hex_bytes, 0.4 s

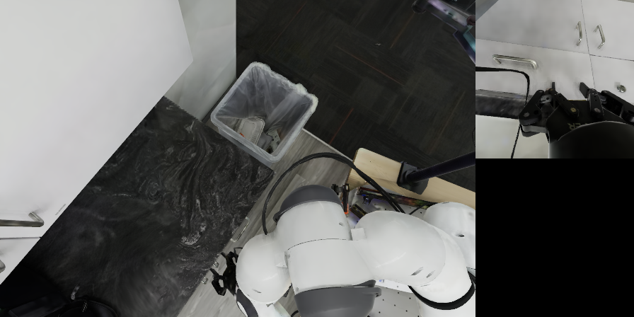R -68 1076 -108, -57 70 44, -53 10 -85, 64. Camera 998, 1 97 25, 100 -1 0

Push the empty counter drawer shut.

805801804800800800472
